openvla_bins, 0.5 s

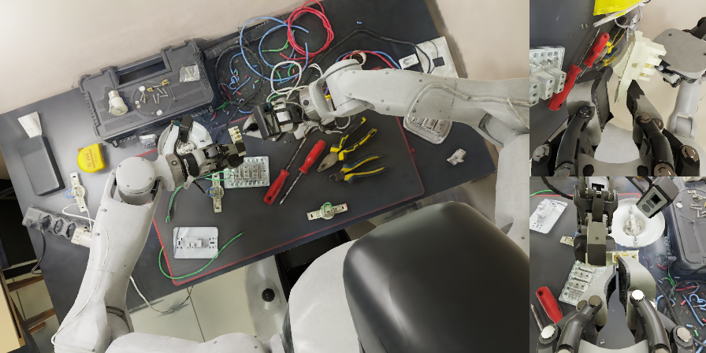R -37 -102 960, -86 33 40, -33 -94 5, 2. L -60 -63 988, 86 -31 40, 25 -44 -87, 13. Camera 1110, 0 -6 -100

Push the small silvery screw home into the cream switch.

125 128 121 151 190 125 0 128 128 128 128 128 128 0
